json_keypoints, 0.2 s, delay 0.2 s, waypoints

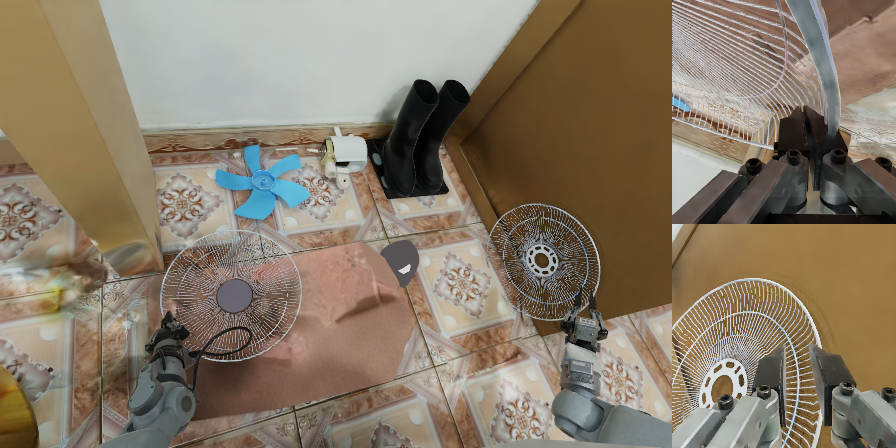R 318 -649 320, 87 -49 8, -42 -63 65, 17. L 397 356 49, 76 12 -64, -41 85 -34, 2. Camera 150 201 998, 45 -28 -85, -13 -96 25
{"right": {"points": [213.9, -589.4, 309.9, 325.7, -636.8, 307.9, 309.9, -660.4, 332.2]}, "left": {"points": [305.5, 342.0, 125.3, 392.2, 365.7, 45.1, 401.4, 346.7, 52.6]}}

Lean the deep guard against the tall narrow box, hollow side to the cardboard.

{"right": {"points": [213.5, -589.0, 309.0, 325.4, -636.3, 306.6, 309.5, -660.0, 331.4]}, "left": {"points": [314.8, 334.2, 172.4, 402.4, 357.9, 93.2, 410.8, 341.1, 100.0]}}
